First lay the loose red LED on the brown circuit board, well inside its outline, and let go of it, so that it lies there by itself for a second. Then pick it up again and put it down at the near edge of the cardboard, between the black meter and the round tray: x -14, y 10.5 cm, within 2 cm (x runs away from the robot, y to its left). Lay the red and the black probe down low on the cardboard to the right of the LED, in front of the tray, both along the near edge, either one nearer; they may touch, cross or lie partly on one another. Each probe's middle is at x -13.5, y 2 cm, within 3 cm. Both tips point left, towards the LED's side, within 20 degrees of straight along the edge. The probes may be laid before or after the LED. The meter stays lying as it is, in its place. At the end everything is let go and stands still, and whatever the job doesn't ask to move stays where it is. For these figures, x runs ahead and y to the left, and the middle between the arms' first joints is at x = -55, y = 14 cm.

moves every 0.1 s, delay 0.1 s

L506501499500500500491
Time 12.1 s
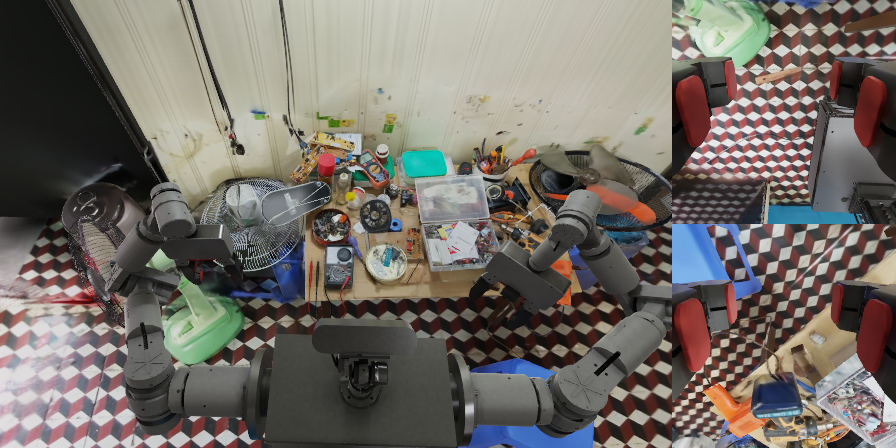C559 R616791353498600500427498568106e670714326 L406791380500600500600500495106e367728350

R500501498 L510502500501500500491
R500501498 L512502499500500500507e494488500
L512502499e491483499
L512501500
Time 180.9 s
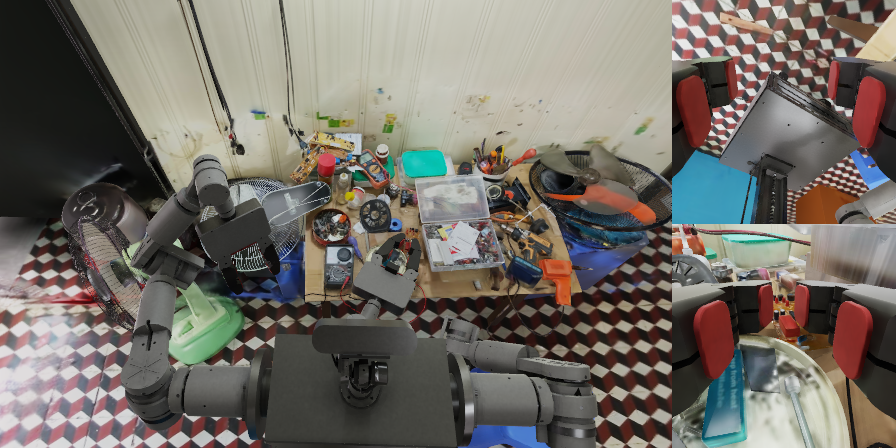C559 R562813423545523586588500453043e575772307 L437786377508598484588500547106e385717360

hold
hold
R500500500500500500515
hold
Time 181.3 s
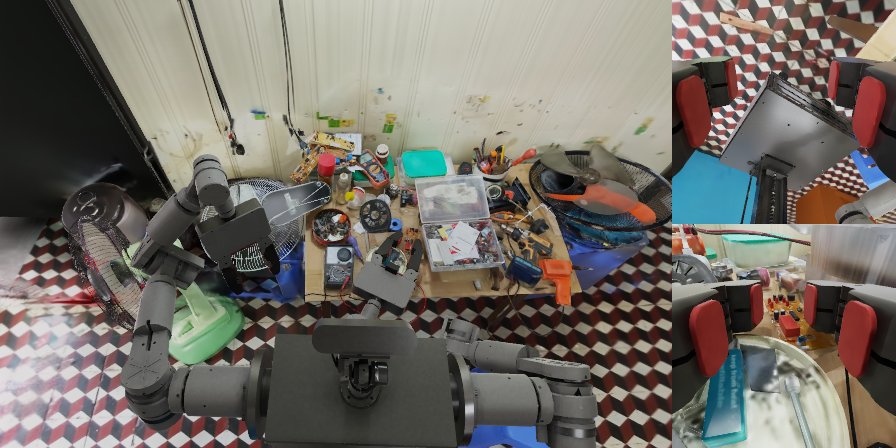C559 R562813423545523586588500453054e575772307 L437786377508598484588500547106e385717360

hold
R500500500500500500513
hold
hold
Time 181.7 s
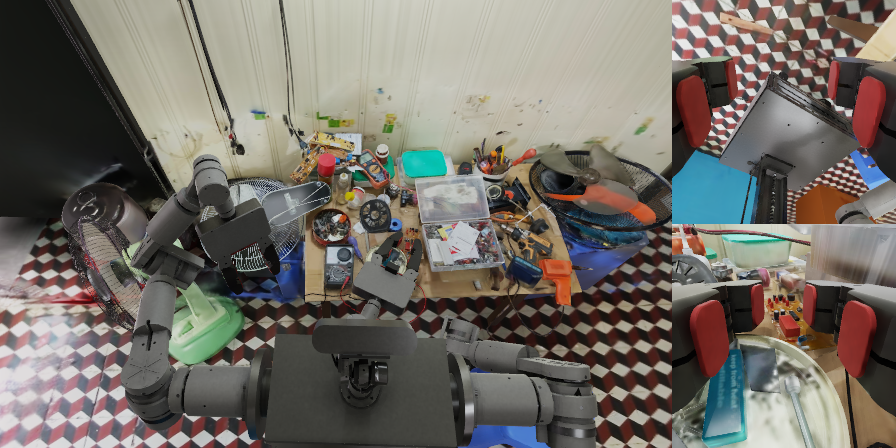C559 R562813423545523586588500453042e575772307 L437786377508598484588500547106e385717360

R500500500500500500512
R500500500500500500507
hold
R500500500500500500513
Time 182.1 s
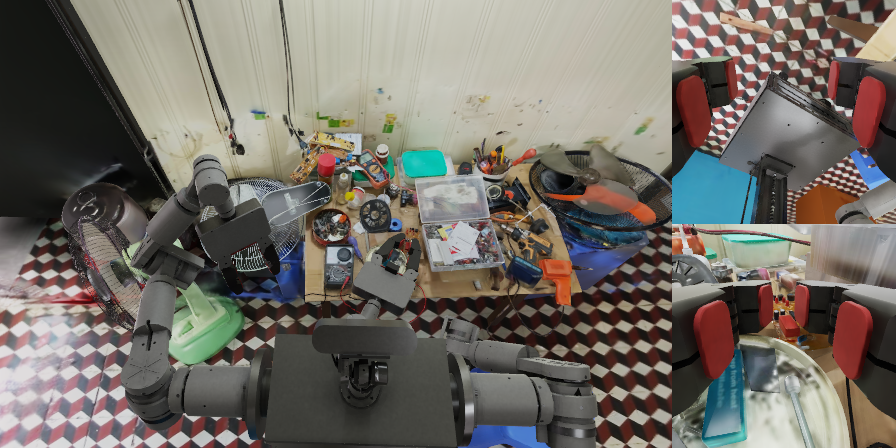C559 R562813423545523586588500453040e575772307 L437786377508598484588500547106e385717360

R500500500500500500506
hold
R500500500500500500512
R500500500500500500510
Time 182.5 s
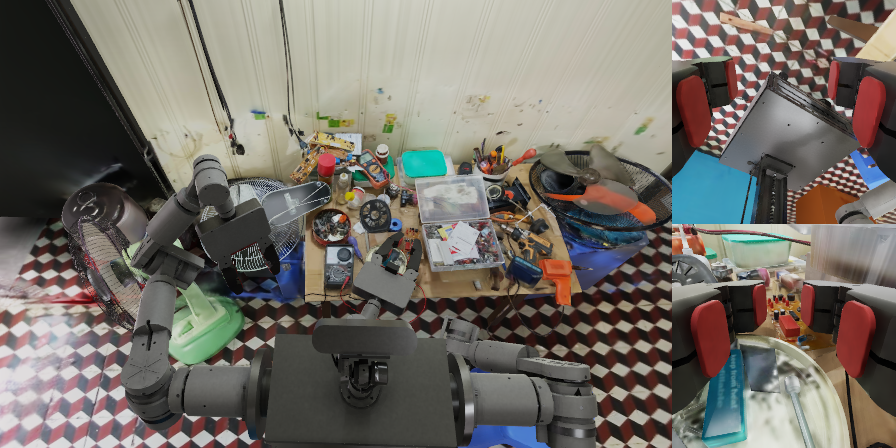C559 R562813423545523586588500453050e575772307 L437786377508598484588500547106e385717360

hold
R500500500500500500511
R500500500500500500513
hold
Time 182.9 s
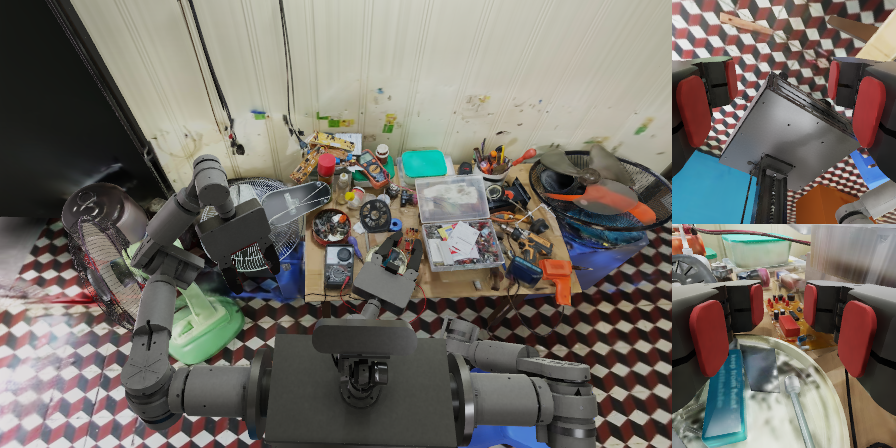C559 R562813423545523586588500453045e575772307 L437786377508598484588500547106e385717360

R500500500500500500510
R500500500500500500509
hold
R500500500500500500512
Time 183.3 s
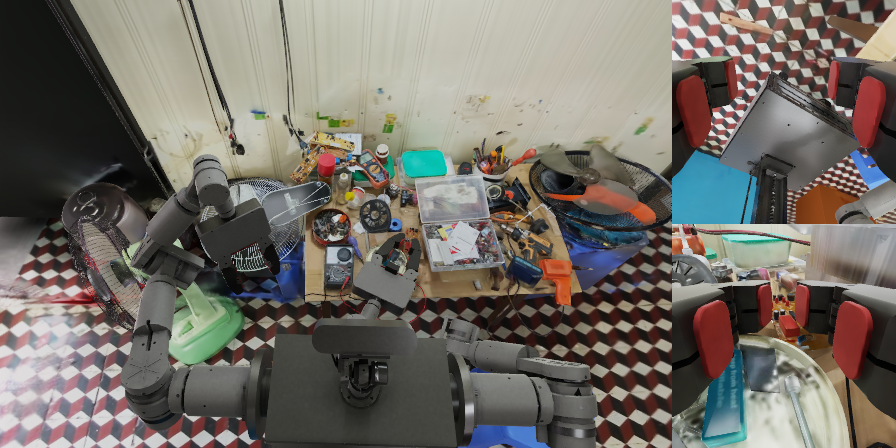C559 R562813423545523586588500453042e575772307 L437786377508598484588500547106e385717360

R500500500500500500505
hold
R500500500500500500507
R500500500500500500514
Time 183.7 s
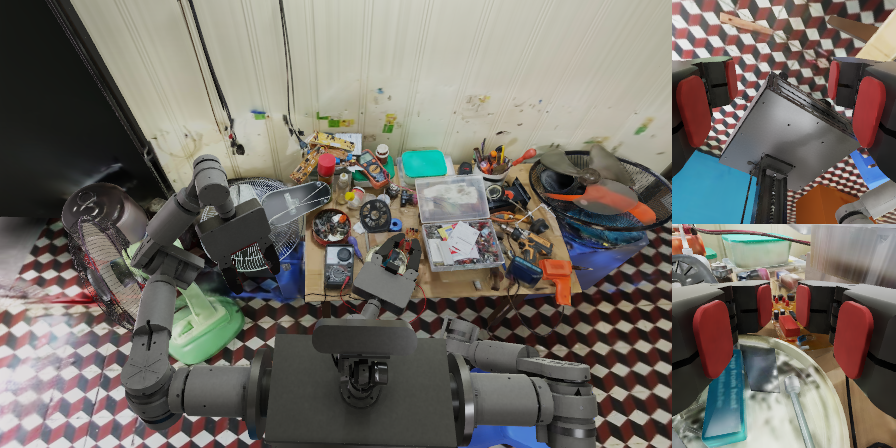C559 R562813423545523586588500453036e575772307 L437786377508598484588500547106e385717360

hold
R500500500500500500505
R500500500500500500517
hold
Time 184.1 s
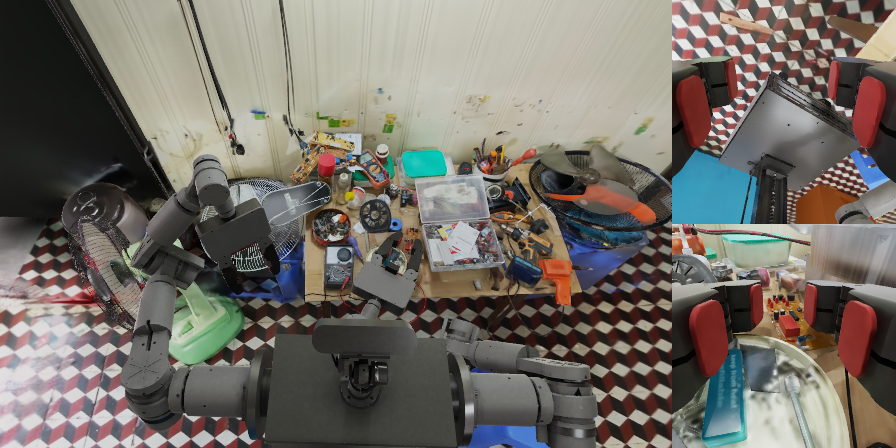C559 R562813423546523586588500453049e575772307 L437786377508598484588500547106e385717360

R500500500500500500506
R500500500500500500515
hold
hold
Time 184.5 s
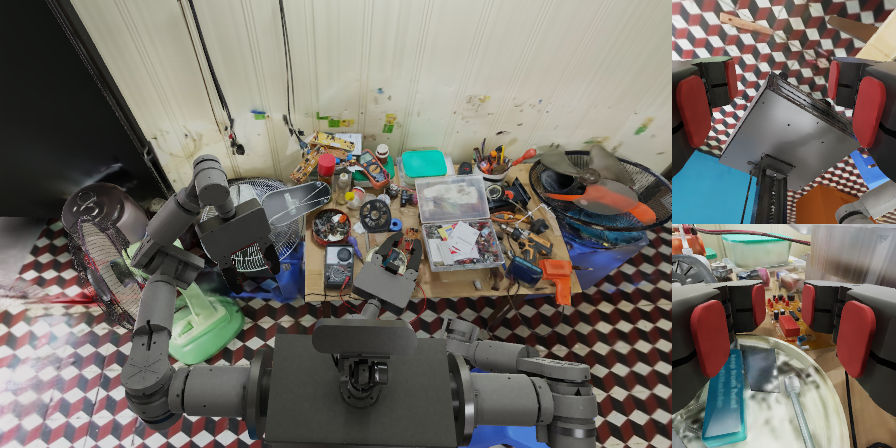C559 R562813423546523586588500453039e575772307 L437786377508598484588500547106e385717360

R500500500500500500510
hold
hold
R500500500500500500515
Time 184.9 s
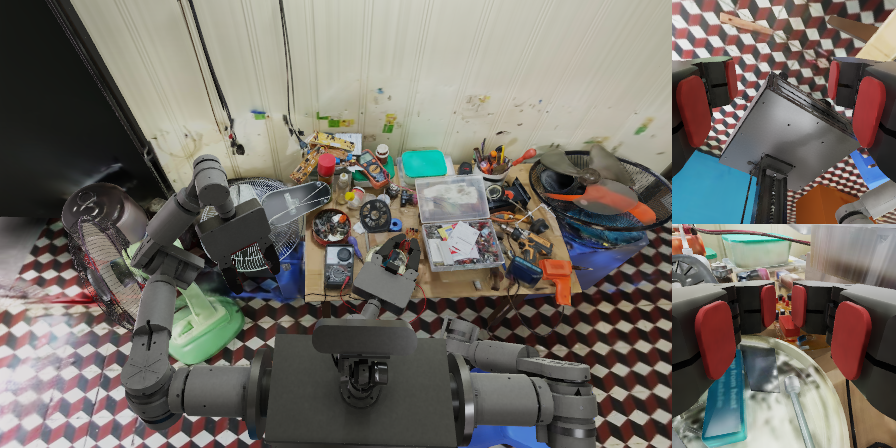C559 R562813423545523586588500453040e575772307 L437786377508598484588500547106e385717360

hold
hold
R500500500500500500512
R500500500500500500507
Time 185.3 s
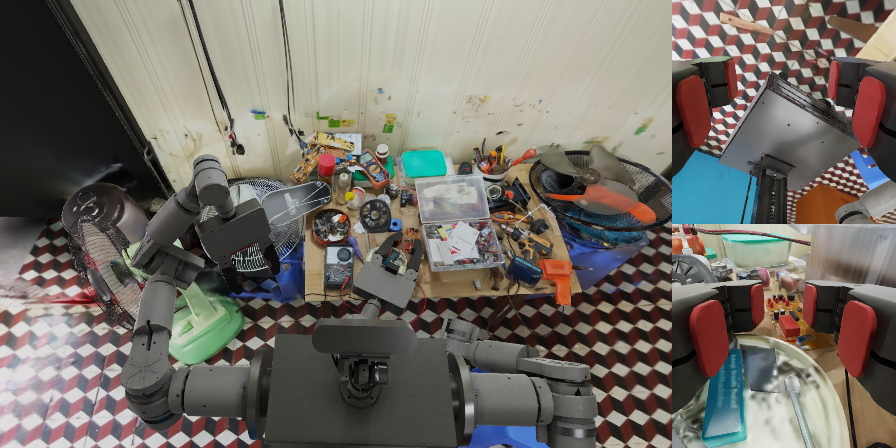C559 R562813423546523586588500453052e575772307 L437786377508598484588500547106e385717360

hold
R500500500500500500515
hold
hold
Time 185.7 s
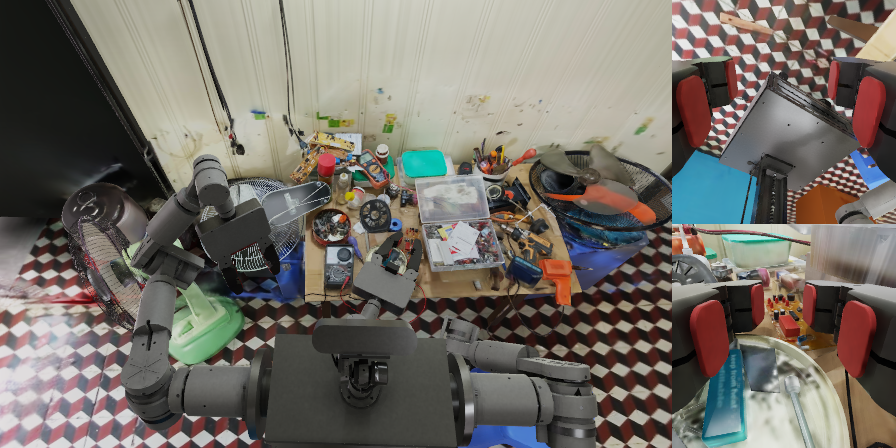C559 R562813423546523586588500453040e575772307 L437786377508598484588500547106e385717360

R500500500500500500516
hold
hold
R500500500500500500513
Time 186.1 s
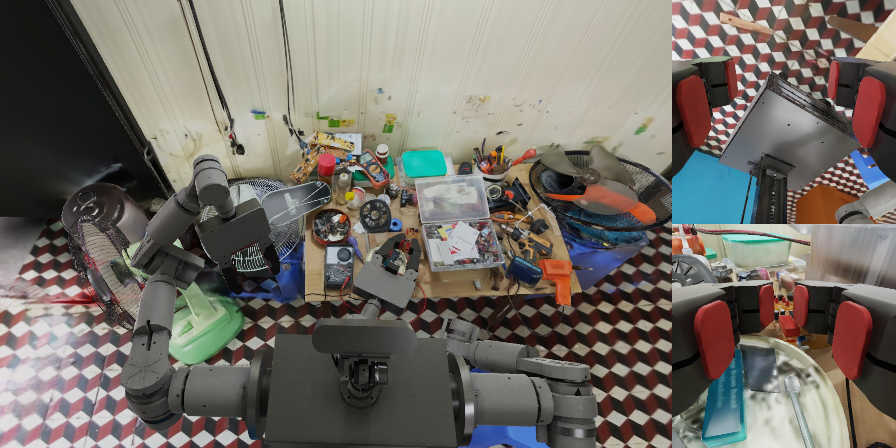C559 R562813423546523586588500453041e575772307 L437786377508598484588500547106e385717360

R500500500500500500505
hold
R500500500500500500515
hold
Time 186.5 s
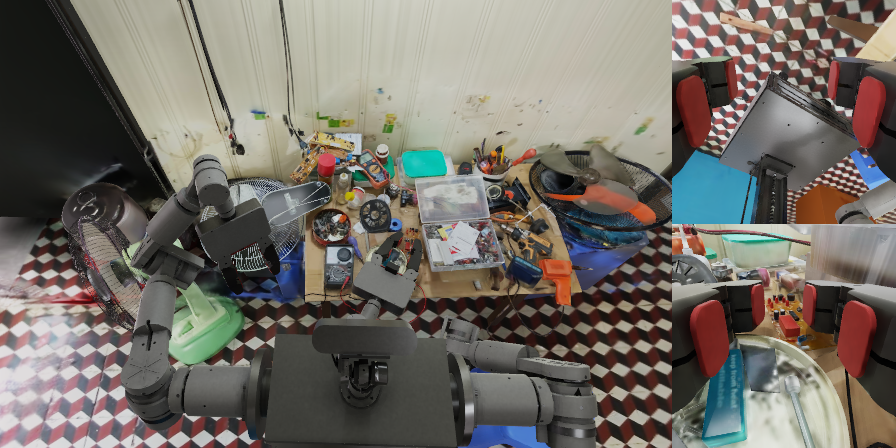C559 R562813423545523586588500453052e575772307 L437786377508598484588500547106e385717360

hold
R500500500500500500513
R500500500500500500509
hold
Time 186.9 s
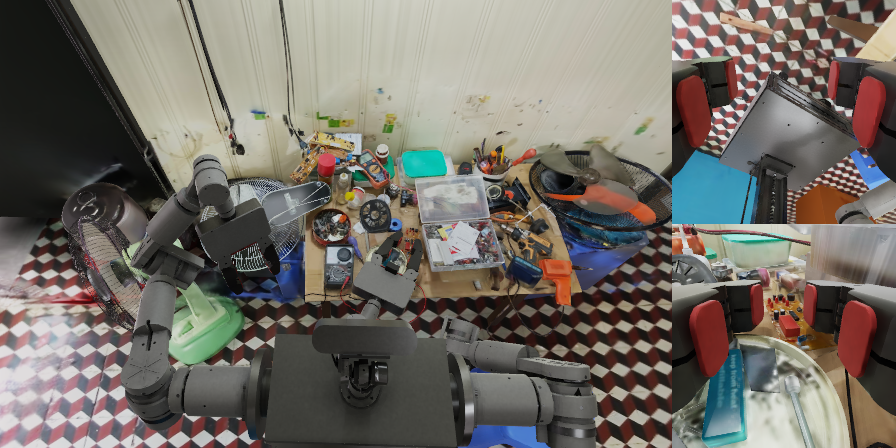C559 R562813423545523586588500453044e575772307 L437786377508598484588500547106e385717360

R500500500500500500511
R499500500500500500508
hold
R500500500500500500510
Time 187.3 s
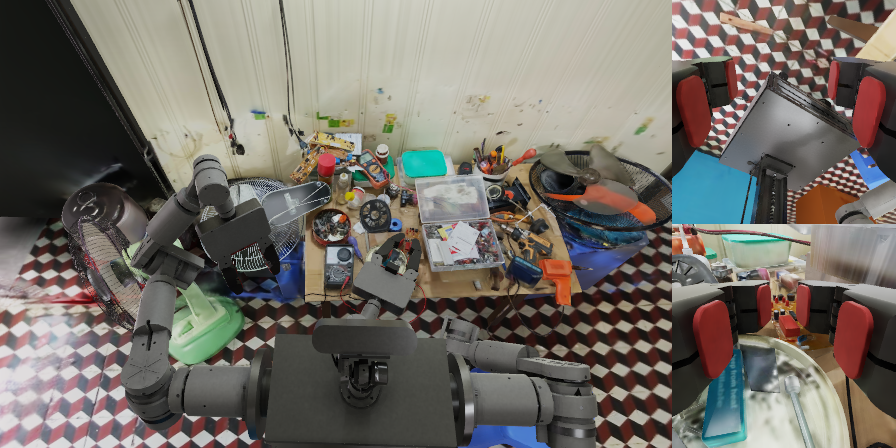C559 R562813423545523586588500453040e575772307 L437786377508598484588500547106e385717360

R500500500500500500510
hold
R500500500500500500506
R500500500500500500518
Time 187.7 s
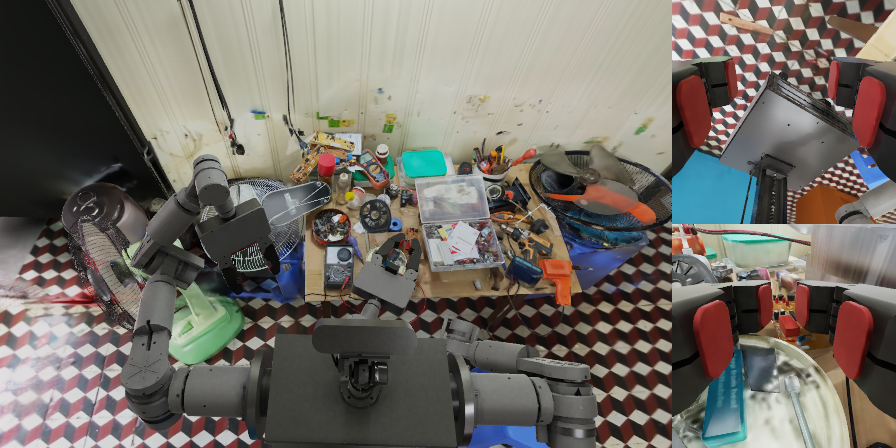C559 R562813423545523586588500453044e575772307 L437786377508598484588500547106e385717360

hold
R500500500500500500507
R500500500500500500516
hold
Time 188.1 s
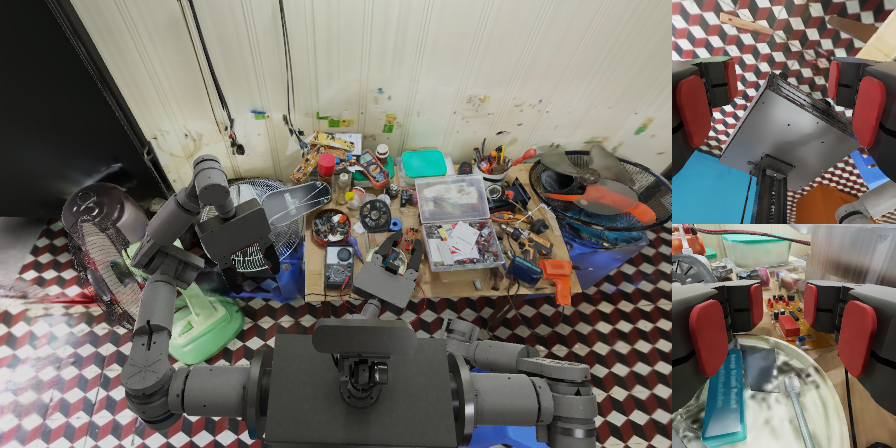C559 R562813423546523586588500453054e575772307 L437786377508598484588500547106e385717360

R500500500500500500506
R500500500500500500520
hold
R500500500500500500506
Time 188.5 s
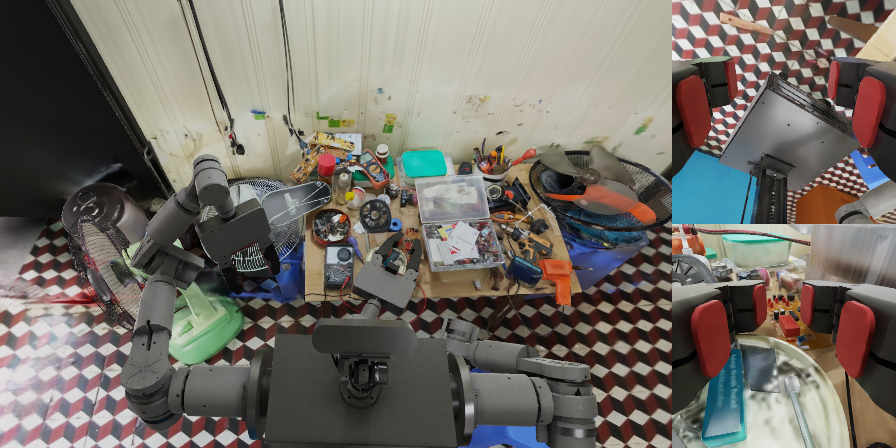C559 R562813423545523586588500453040e575772307 L437786377508598484588500547106e385717360

R500501500500500500518
hold
R500500500500500500505
R500500500500500500516
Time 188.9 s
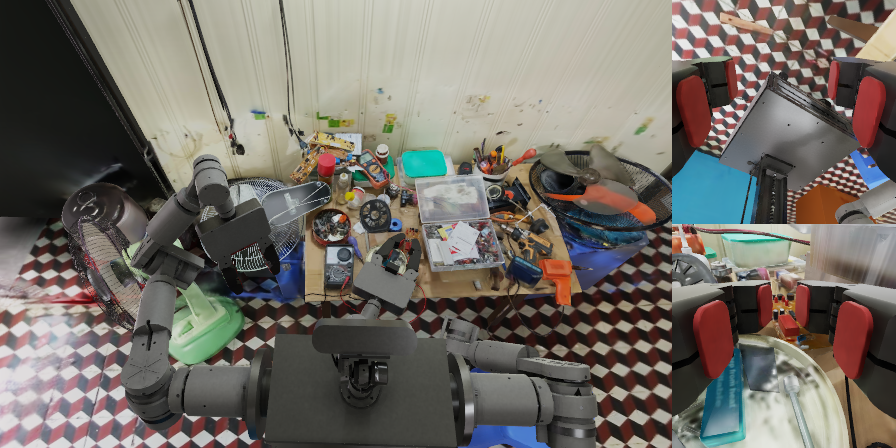C559 R562813423546523586588500453044e575772307 L437786377508598484588500547106e385717360

hold
hold
R500500500500500500512
hold
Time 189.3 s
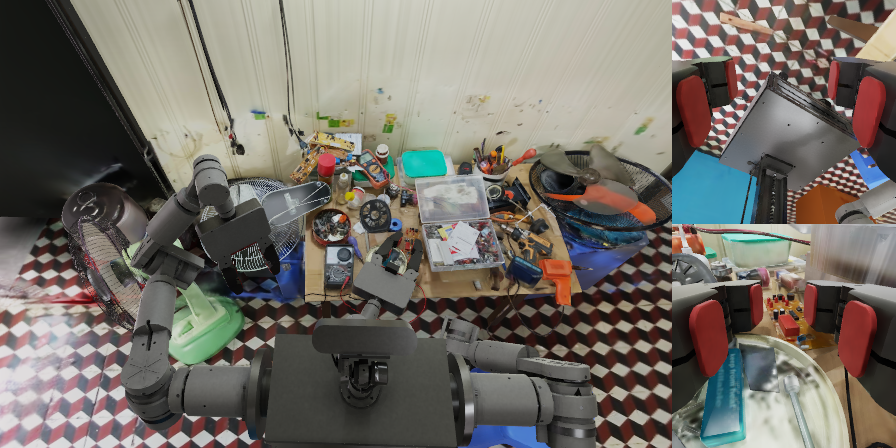C559 R562813423546523586588500453052e575772307 L437786377508598484588500547106e385717360

hold
R500500500500500500516
hold
hold
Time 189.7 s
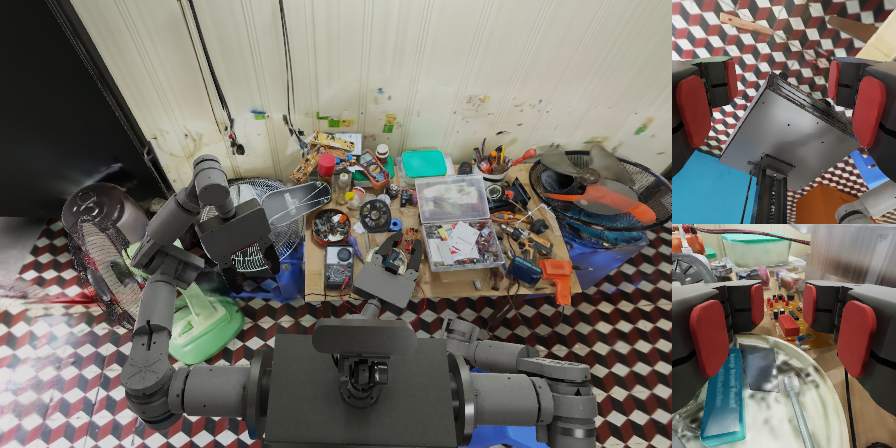C559 R562813423546523586588500453042e575772307 L437786377508598484588500547106e385717360

R500500500500500500513
R500500500500500500506
hold
R500500500500500500516
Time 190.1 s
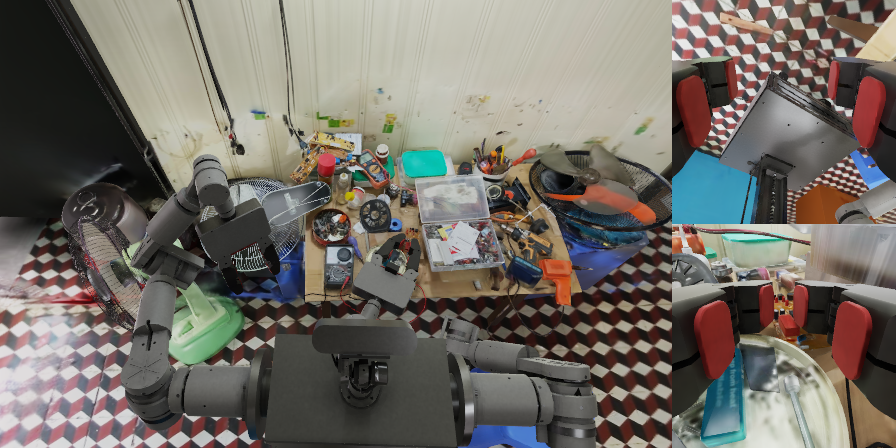C559 R562813423546523586588500453041e575772307 L437786377508598484588500547106e385717360

R492493499496498502500
R484486497492497503500
R483486498489497505520
R485489501488497507512
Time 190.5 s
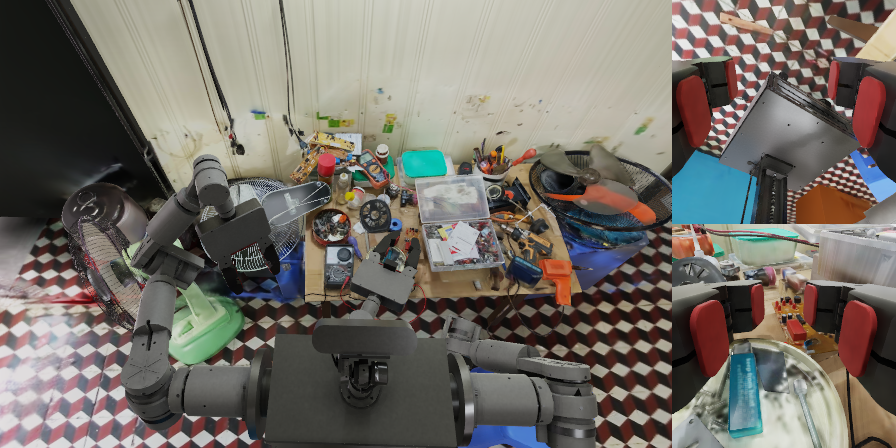C559 R559810422543528586589499455052e576773308 L437786377508598484588500547106e385717360

R488493502487497508510
R489495502487497508522e502489523
R493497502491499505500e502489521
R494497502492499504519
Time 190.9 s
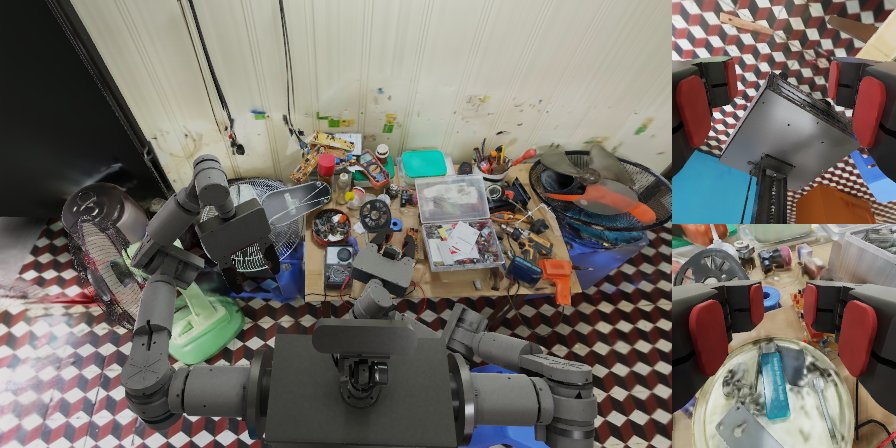C559 R552806423534549580591503459055e577769315 L437786377508598484588500547106e385717360

R492497502491498506519
R491497502491498506500
R495499501495499503516e503489517
R496498501495499503510e506488519
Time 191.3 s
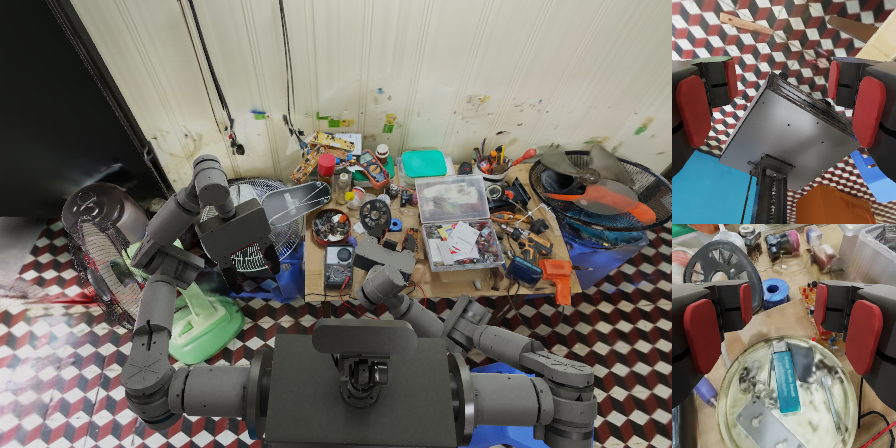C559 R550805424529560574592505460077e577766320 L437786377508598484588500547106e385717360

R494496502493498504512
R494498501493498504500
R495498502494499504500
R497499501496499502500e505488515
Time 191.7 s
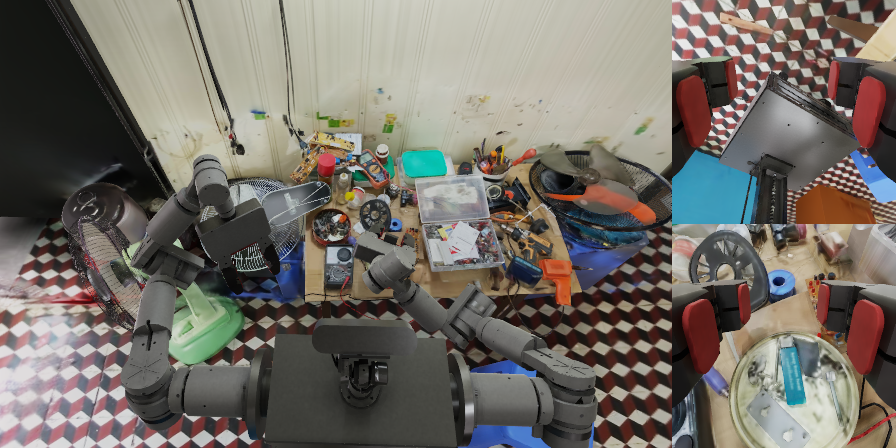C559 R548805425524569568592507461081e578760327 L437786377508598484588500547106e385717360

R497498501495499503511e508485519
R497499502493499504513
R495499501493498504500
R497499501493499504500
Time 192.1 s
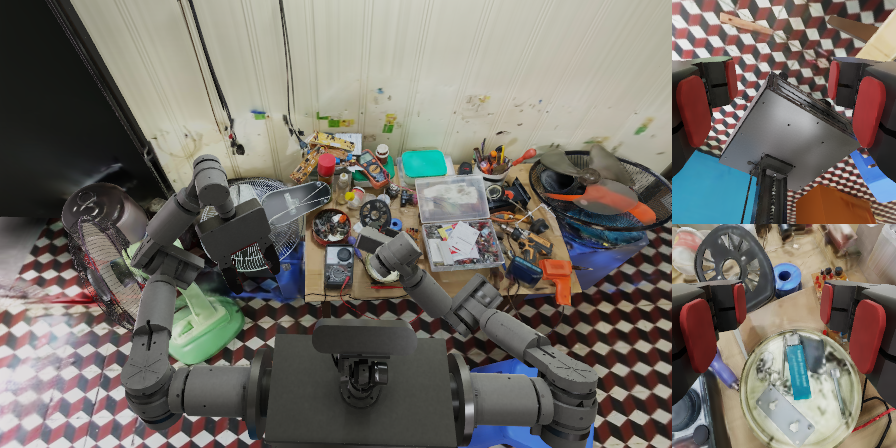C559 R546804425519575563592509462082e580755332 L437786377508598484588500547106e385717360

R498500501496499503511e508488513
R500500502495500504513e512487516
R501502501492500505509
R501501502492500505505
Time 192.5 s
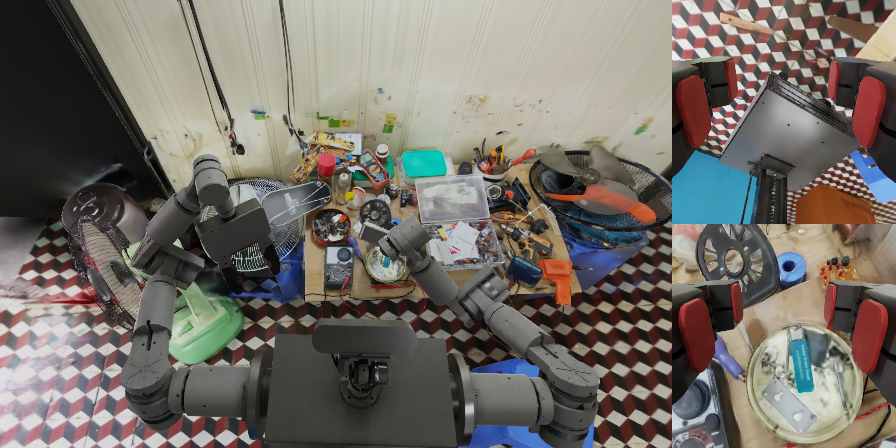C559 R545805426513582556592511462096e583751337 L437786377508598484588500547106e385717360

R500501502495500504507
R500501501497500503509e510491510
R501501500497500502510e511490511
R502500501497501502500
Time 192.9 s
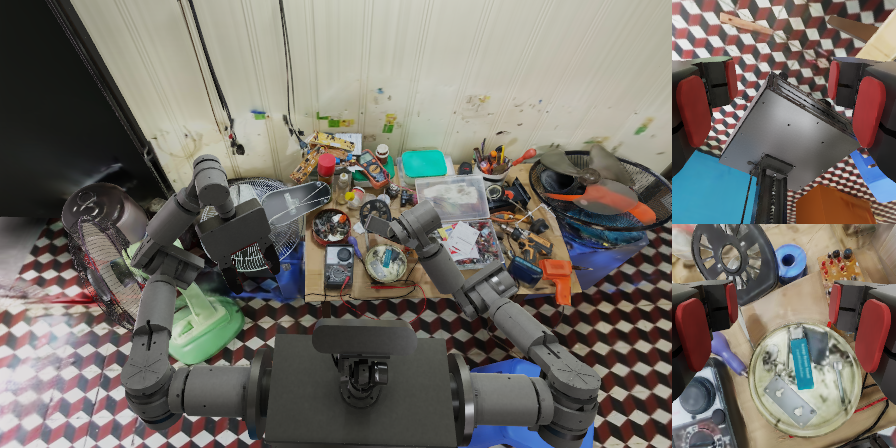C559 R546805426509586550591513461106e585748340 L437786377508598484588500547106e385717360

R502501501497500502500
R501502501497500503500
R502502501496500503500
R502501500497500502500e508491508
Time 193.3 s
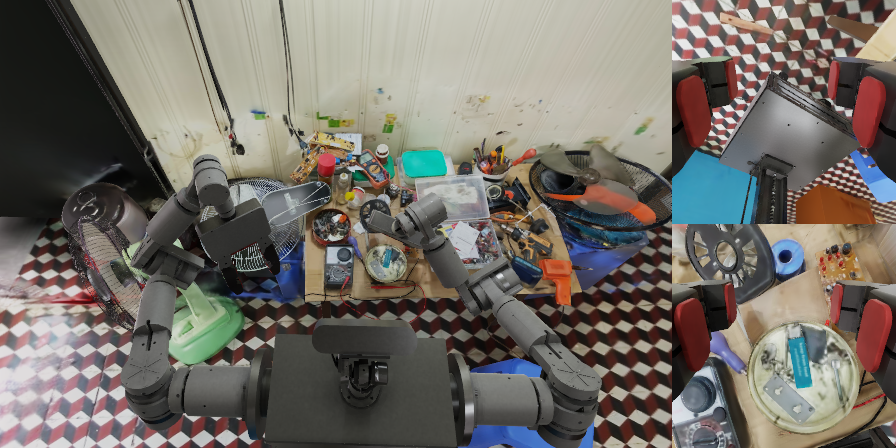C559 R547806426506588546590514460106e587745342 L437786377508598484588500547106e385717360

R502501501497500502500e510491508
R501501501497500502500
hold
hold
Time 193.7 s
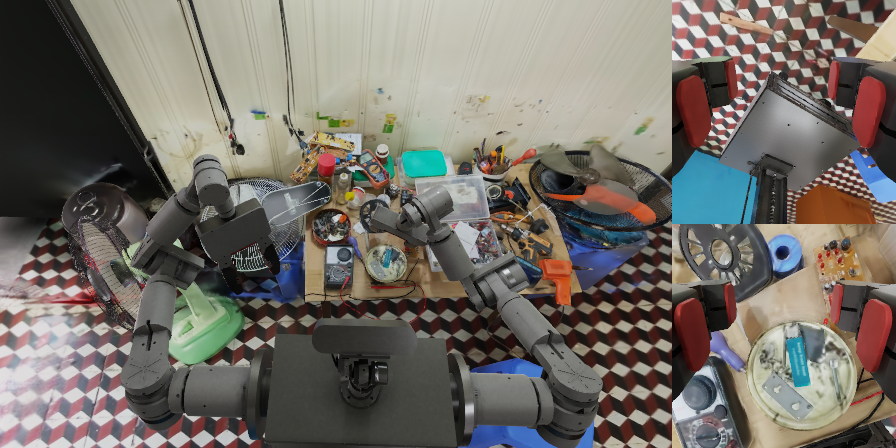C559 R548807426503591542590515459106e590743345 L437786377508598484588500547106e385717360

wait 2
R500501500
R499502500
R498502500
R498501501
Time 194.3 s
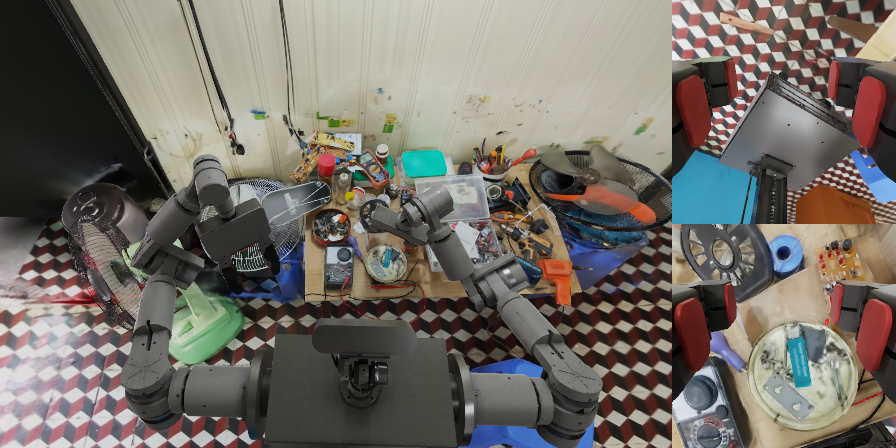C559 R548807427503591542590516459106e590742345 L437786377508598484588500547106e385717360

R498501501
R498502501e505496503
R498502501e506495504
hold
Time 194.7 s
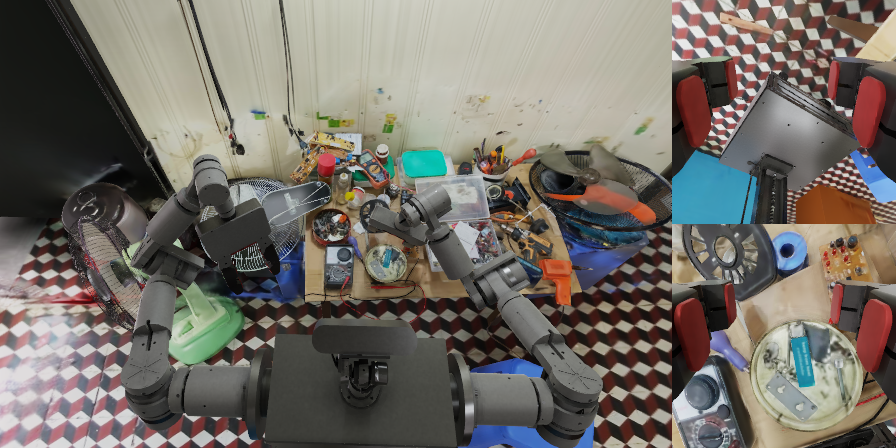C559 R546808427503591542590516460106e590742345 L437786377508598484588500547106e385717360

R499501500
R498502500
R498502500
R499502501
